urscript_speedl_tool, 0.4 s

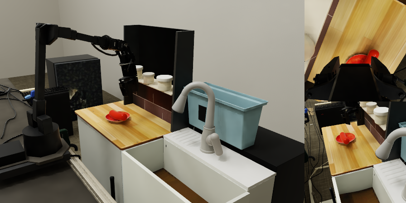R -83 307 1008, 16 99 -5, -50 3 -86, 56. Camera 427, 0 33 94, 100 1 0

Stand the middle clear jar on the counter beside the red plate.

speedl(in_tool([0.012, -0.068, -0.097, 0.12, 0.25, -0.63]), a=5)
rq_move(0)
